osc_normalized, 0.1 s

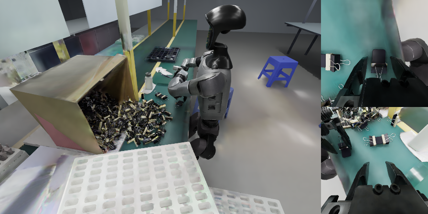R 196 -288 72, 39 62 -68, 83 -55 -2, 39. L 132 -160 28, -10 -29 -95, -95 31 0, 52. Camera 87 655 586, 17 -77 -61, -98 -22 0

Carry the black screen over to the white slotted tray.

[-0.001, -0.003, 0.000, 0.000, 0.000, 0.000, 0.06, 0.000, 0.000, 0.000, 0.000, 0.000, 0.000, -0.29]
